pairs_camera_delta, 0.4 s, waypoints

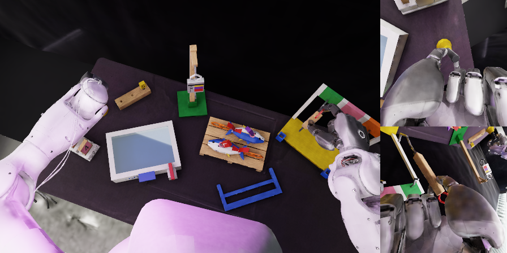R 351 -23 805, -36 -27 89, -71 70 -7, 17, tips -47 -81 193, -46 -107 194, -27 -77 97, -7 -80 91, 11 -88 81. L -347 -97 1021, -50 31 81, -4 -94 33, 31, tips -49 75 194, -48 113 194, -27 77 97, -6 80 92, 12 87 83. Camera 1032, 0 -34 -94

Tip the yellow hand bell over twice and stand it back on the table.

R: position x=+0 y=+0 z=+0 rotation rx=+0.0 ry=+0.0 rz=-0.1 grip=-17 thumb thumb_x=+0 thumb_y=+1 thumb_z=+0 index index_x=+0 index_y=+1 index_z=+0 | L: position x=-3 y=+2 z=+5 rotation rx=-0.1 ry=+0.1 rz=+0.0 grip=+3 thumb thumb_x=+0 thumb_y=+1 thumb_z=+0 index index_x=+0 index_y=-1 index_z=+0
